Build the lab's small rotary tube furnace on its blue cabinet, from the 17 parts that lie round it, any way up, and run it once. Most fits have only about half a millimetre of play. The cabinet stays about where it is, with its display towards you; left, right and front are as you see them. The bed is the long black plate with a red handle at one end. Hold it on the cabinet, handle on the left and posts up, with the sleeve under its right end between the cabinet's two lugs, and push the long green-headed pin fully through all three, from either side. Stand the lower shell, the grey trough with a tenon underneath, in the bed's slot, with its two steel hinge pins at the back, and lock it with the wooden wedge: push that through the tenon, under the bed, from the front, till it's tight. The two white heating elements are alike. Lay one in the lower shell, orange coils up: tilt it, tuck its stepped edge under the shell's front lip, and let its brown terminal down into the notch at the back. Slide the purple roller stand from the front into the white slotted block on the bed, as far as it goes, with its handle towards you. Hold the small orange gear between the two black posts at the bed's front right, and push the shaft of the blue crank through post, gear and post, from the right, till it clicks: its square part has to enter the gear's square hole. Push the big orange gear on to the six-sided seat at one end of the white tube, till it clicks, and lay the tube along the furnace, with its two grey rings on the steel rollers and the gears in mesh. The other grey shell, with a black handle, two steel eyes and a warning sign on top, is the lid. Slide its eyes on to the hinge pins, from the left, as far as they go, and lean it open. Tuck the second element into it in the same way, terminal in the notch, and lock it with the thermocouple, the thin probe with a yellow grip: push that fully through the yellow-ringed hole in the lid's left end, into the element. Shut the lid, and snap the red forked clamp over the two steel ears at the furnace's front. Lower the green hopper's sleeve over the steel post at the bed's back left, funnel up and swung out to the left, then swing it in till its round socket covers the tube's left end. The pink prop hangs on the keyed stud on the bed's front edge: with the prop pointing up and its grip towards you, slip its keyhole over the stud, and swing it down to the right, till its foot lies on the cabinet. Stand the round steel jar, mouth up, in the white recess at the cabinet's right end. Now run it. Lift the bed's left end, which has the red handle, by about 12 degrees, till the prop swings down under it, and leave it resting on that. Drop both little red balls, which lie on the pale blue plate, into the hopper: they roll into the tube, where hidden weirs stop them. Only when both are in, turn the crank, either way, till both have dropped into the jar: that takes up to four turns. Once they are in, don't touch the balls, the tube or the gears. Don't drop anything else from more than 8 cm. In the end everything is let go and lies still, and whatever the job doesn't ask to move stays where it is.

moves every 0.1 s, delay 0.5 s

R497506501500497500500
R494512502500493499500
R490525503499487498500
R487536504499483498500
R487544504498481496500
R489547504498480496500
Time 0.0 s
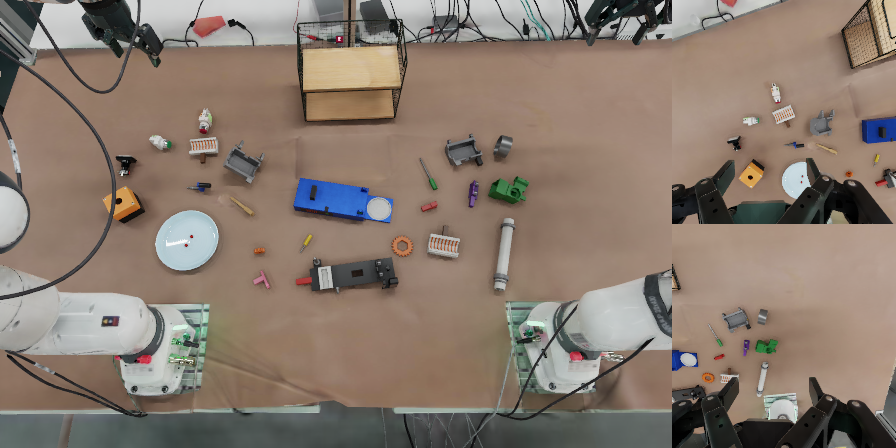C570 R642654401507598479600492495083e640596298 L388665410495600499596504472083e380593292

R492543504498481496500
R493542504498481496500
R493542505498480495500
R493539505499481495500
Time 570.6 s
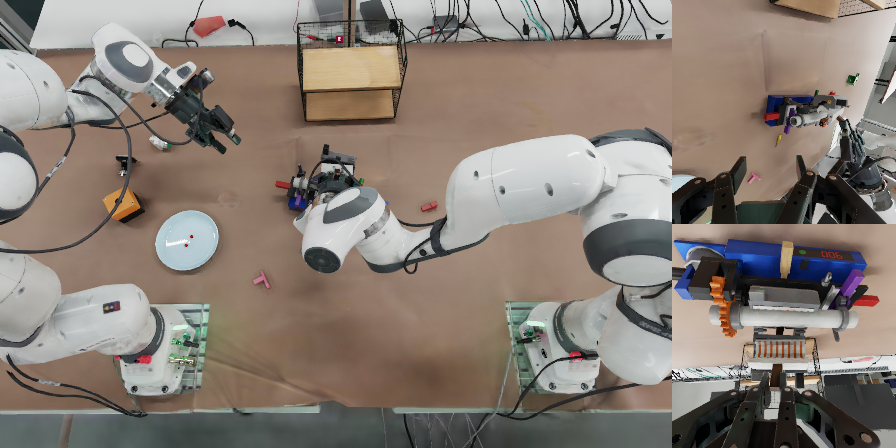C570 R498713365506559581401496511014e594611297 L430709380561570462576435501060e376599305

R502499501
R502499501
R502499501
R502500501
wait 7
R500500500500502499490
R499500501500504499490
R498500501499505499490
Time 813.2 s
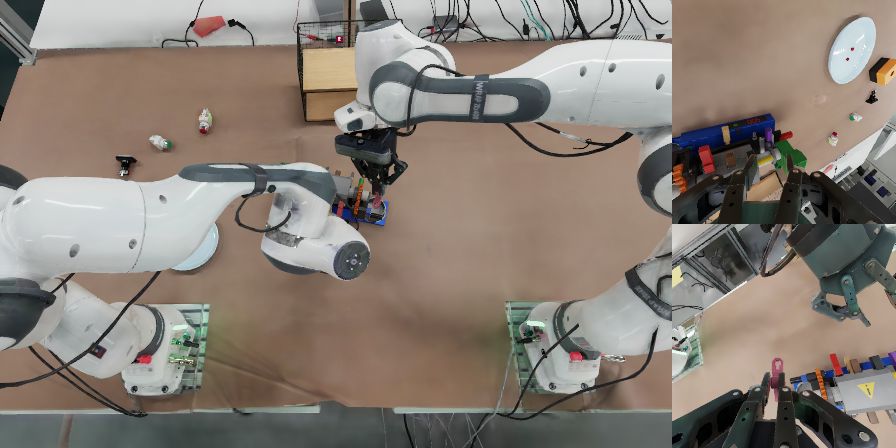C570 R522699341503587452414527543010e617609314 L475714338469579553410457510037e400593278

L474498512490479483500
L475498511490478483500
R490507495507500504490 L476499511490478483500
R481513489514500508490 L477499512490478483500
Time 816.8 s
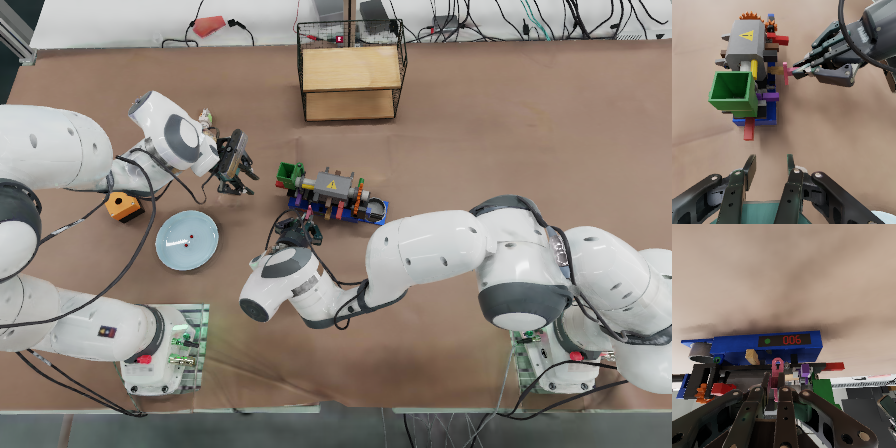C570 R477738343522559578404497529010e566641286 L440732363547587487475499403038e386593289

R491505505507497498490
R490503503507497499490
R489502502506498499490
R489501501506498500490
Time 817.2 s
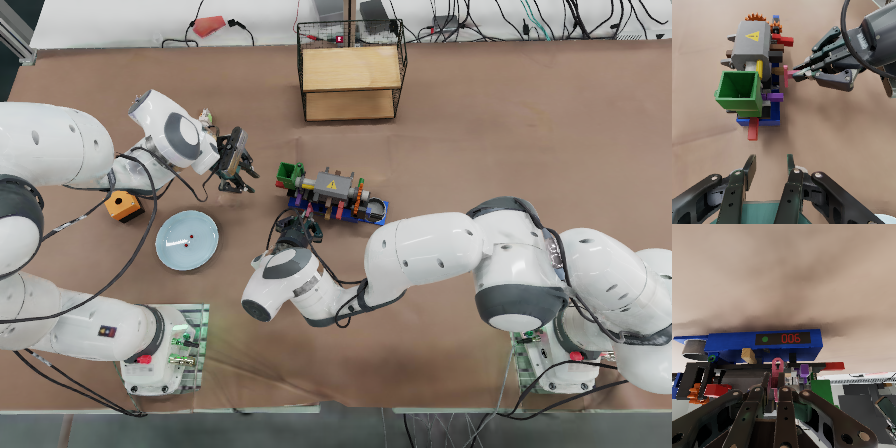C570 R477739345521556580404498527010e566643286 L440732364548587488476499403038e386593290

R489501501506498500490
R491502501505498500490
R494503501504499500490
R497502501
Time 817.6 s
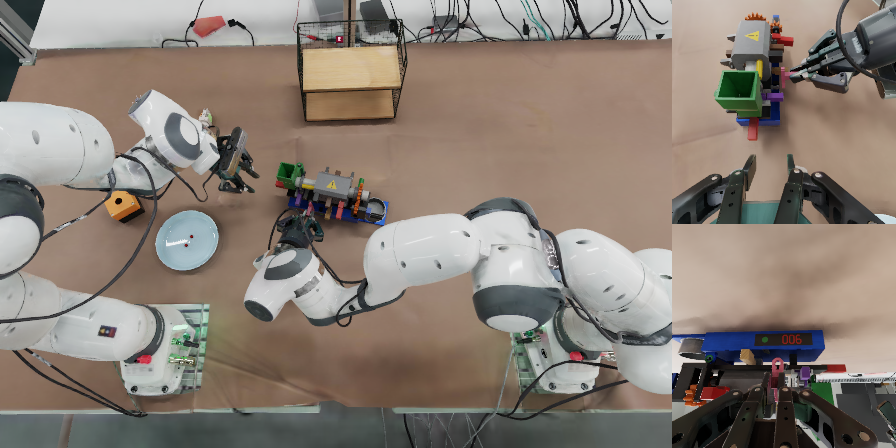C570 R478740346521555581403500526010e565644286 L440732364548587488476499403038e386593290

R499500502
R500498501
R500497501
R501498500
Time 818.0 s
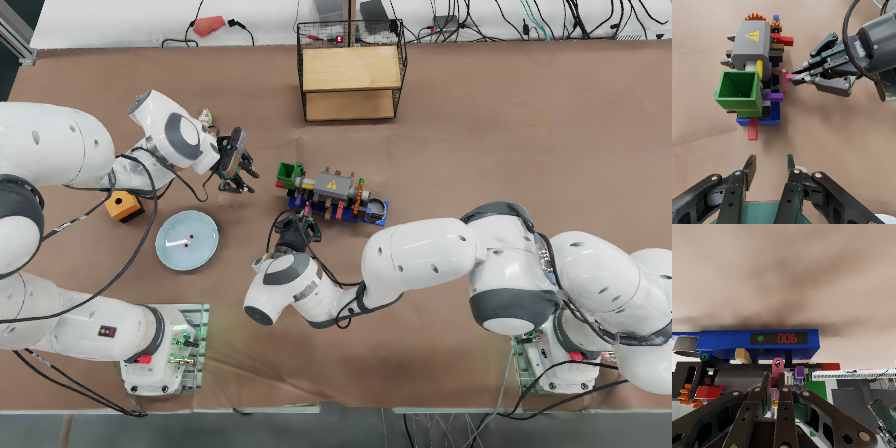C570 R475740346520551584403500523010e564646285 L440732364548587488476499403038e386593290

R502499499
R502499499
R502499499
R502499499
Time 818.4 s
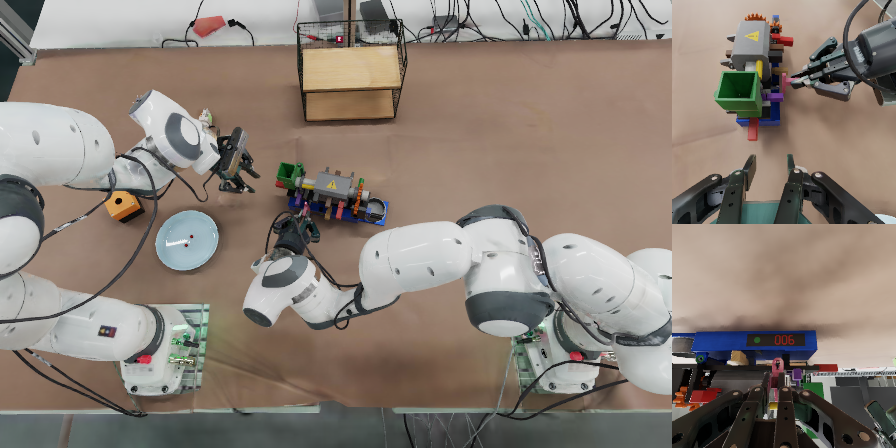C570 R474741347520550585403499523010e564648284 L440732364548587488476499403038e387593290

R502499499
R502499499
R503499500499501499490
R503499501
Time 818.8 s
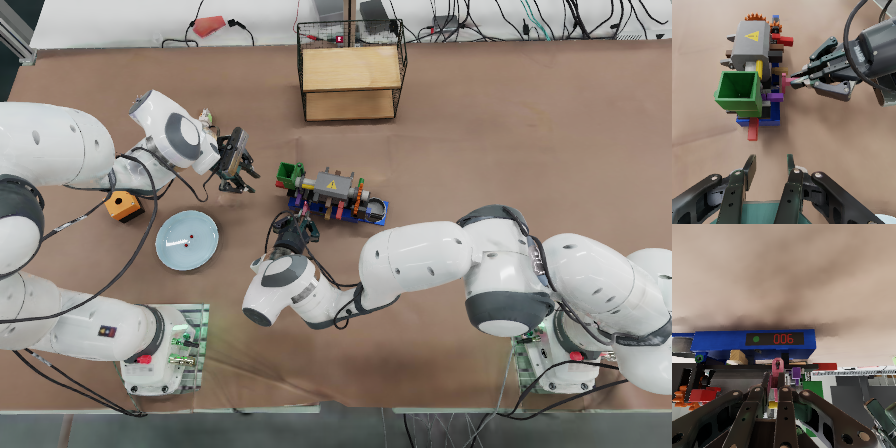C570 R474740347520550585403499524010e564648284 L440732364548587488476499403038e387593290

R503499502
R503499503498502498490
R503500503
R502500502
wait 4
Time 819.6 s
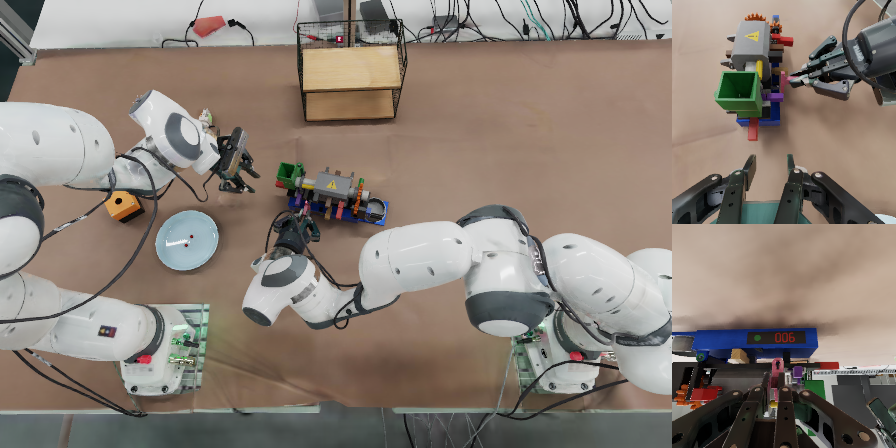C570 R475740347521549585403499524010e564648284 L440732364548587488476499403038e387593290

R500502499
R500502499
R500502499
R500503499
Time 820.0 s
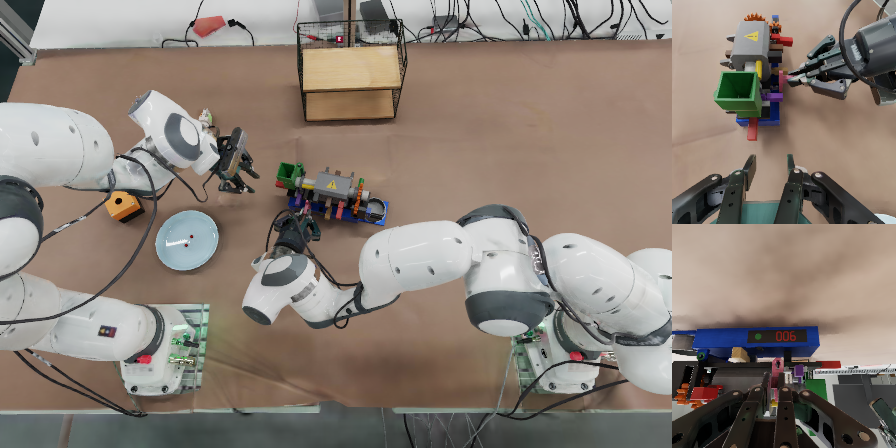C570 R475740348521549585403499525010e564648285 L440732364548587488476499403038e386593290

R500503499
R500502500
R499502500
R499502500
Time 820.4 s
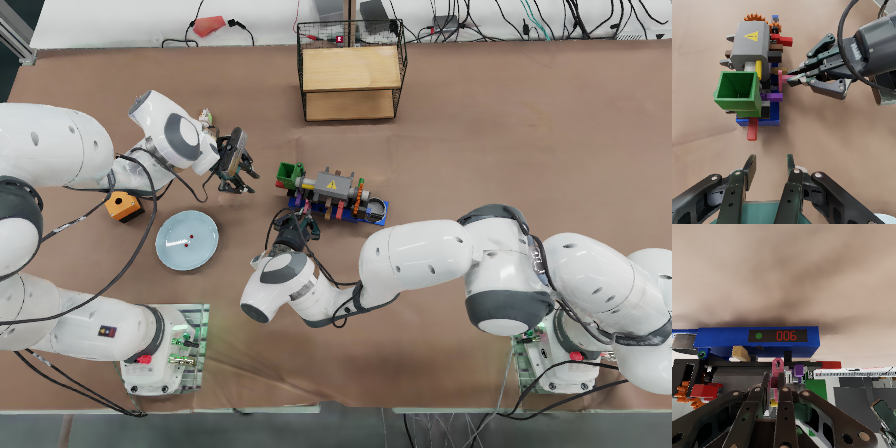C570 R475739348522550584403501525010e564648285 L440732364548587488476499403038e386593290

R499502500
R499502500
hold
hold
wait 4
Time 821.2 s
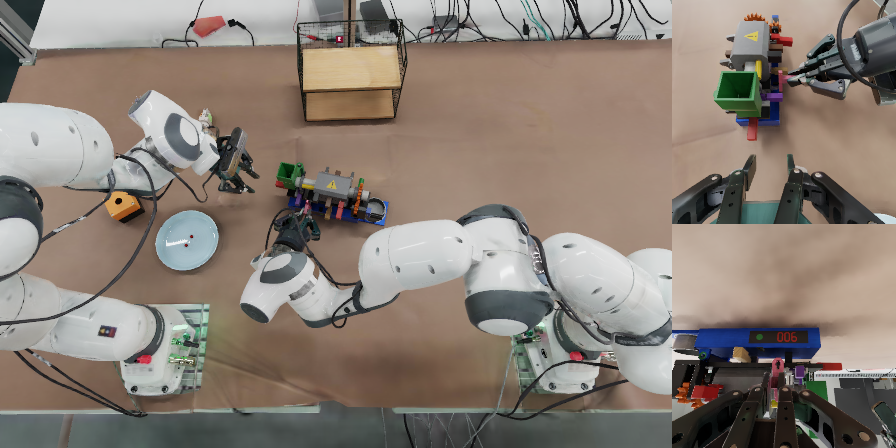C570 R476740348523550583403501526010e564648285 L440732364548587488476499403038e386593290

hold
hold
R501500501
hold
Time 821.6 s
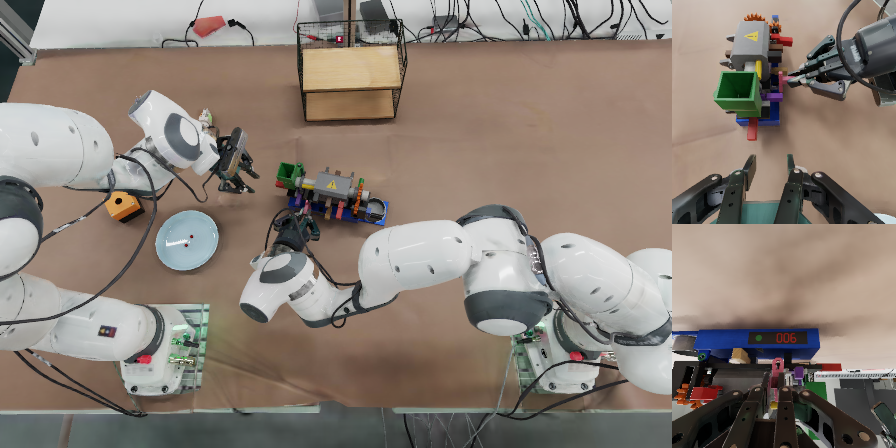C570 R475740348523551583403501526010e563649285 L440732364548587488476499403038e386593290

R501500502
R501500503
R501500503
R501500503
R501500503
R500500503
R500500503
R500500503
R500500504
R500500505
R501500506
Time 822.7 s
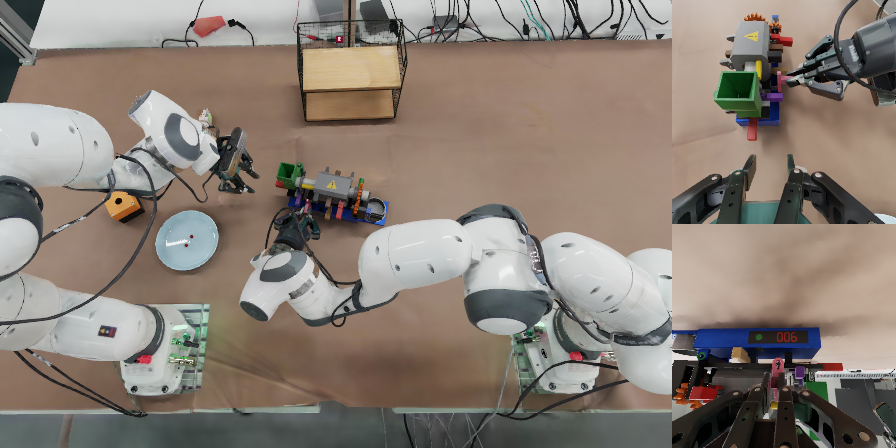C570 R476740348523551583403501526010e564649285 L440732364548587488476499403038e386593290

R501500507
R501500508
R501500509
R502500509
R501500508
R501500507
R500500506
R500500505
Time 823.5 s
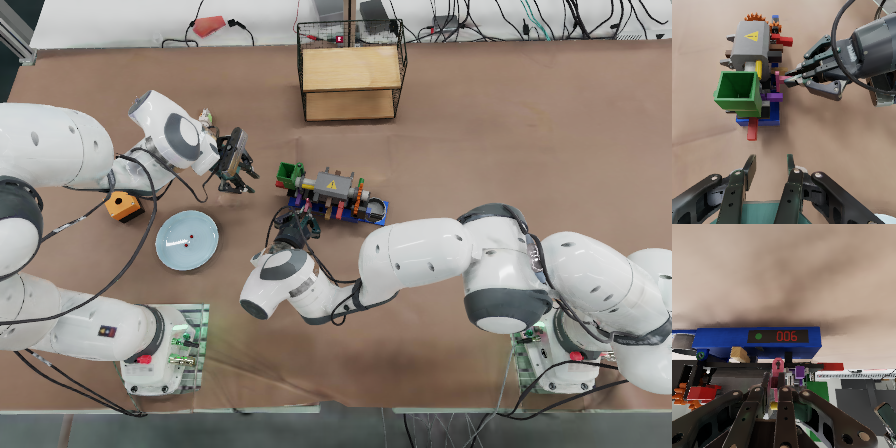C570 R476740349523551583404501526010e564649286 L440732364548587488476499403038e386593290

R500500504
R500500504
R500500504
R500500504
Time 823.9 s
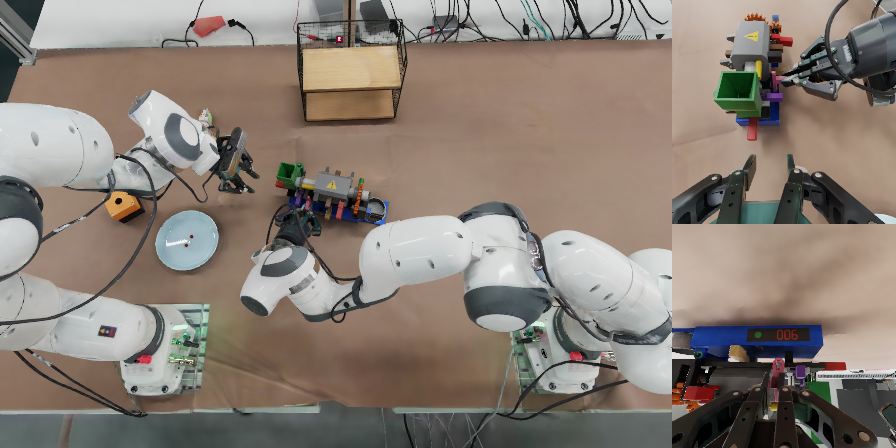C570 R476740351524551583404501527010e564649286 L440732364548587488476499403038e386593290

R500500503
R500500503
R500499503
R500499503
R500499503
R500499503
R500499503
R500499503
R500499503
R500499503
R500499503
R500499502501500502490
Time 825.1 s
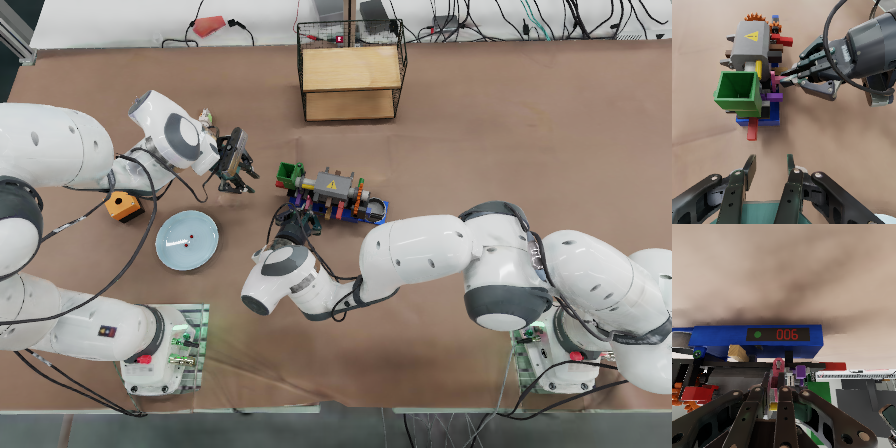C570 R476740351523551583404501526010e564649286 L440732364548587488476499403038e386593290

R501499502501501502490
R502499502502501507490
R503499501503501512490
R504500501504501518490
R505500501505500521490
R505500501505500523490
R505500501505500524490
R505500501505500525490
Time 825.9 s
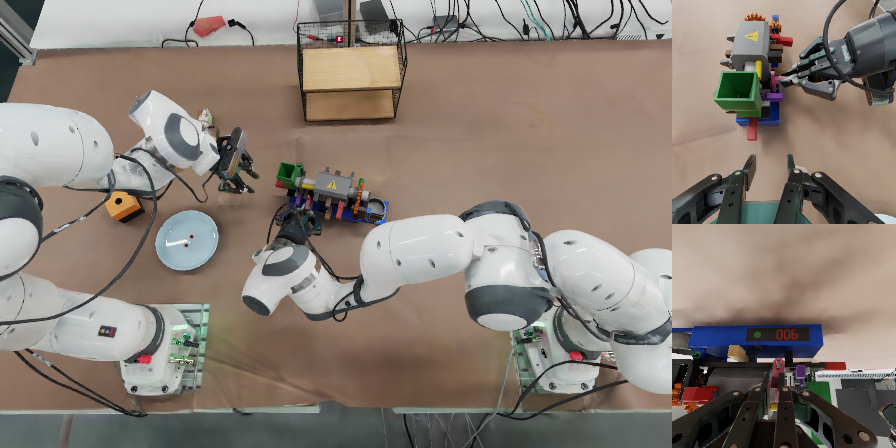C570 R477740351522551583404499526010e564647286 L440732364548587488476499403038e386593290

R505501501505500525490
R505501500505500525490
R505501500504500524490
R505501500504500524490
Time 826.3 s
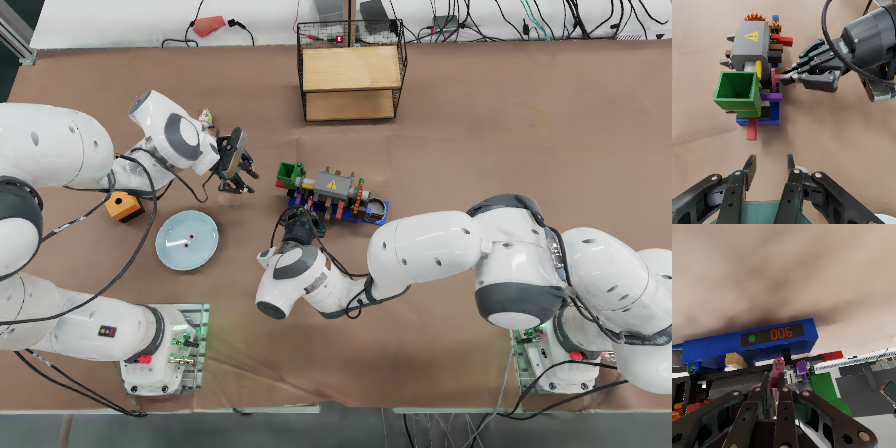C570 R478740351514549586406480526010e567641287 L440732364548587488476499403038e386593290

R504501499504500524490
R504501499505501525490
R504501499505501525490
R503501499505501524490
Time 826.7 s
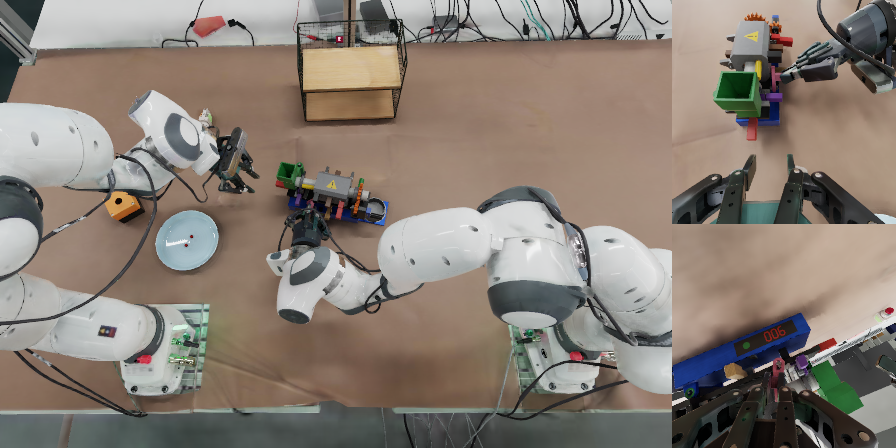C570 R479741350502546589413457524010e569635287 L440732364548587488476499403038e386593290

R503501499505501523490
R503501499504501520490
R502500499503501517490
R501499499502501512490
